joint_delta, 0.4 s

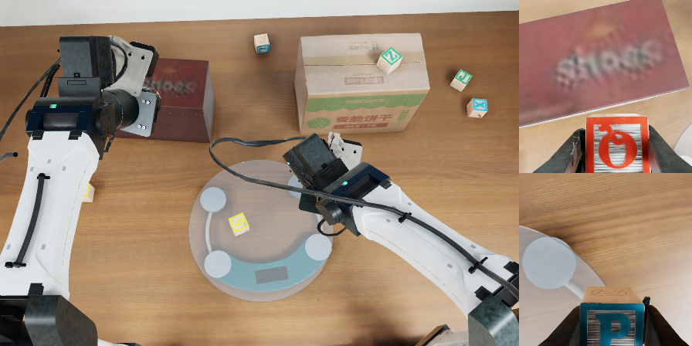R joints 34 91 60 -44 17 48, 296 -107 93, 36 -10 -93, -27 -96 0, 29. L joints -2 94 84 -45 9 14, 427 205 214, 56 -18 -81, -30 -95 0, 29. Camera 34 30 895, 36 -1 -93, -4 -100 0

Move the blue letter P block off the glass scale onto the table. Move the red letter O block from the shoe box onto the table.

R388610485624492463471 L472413170739494493471
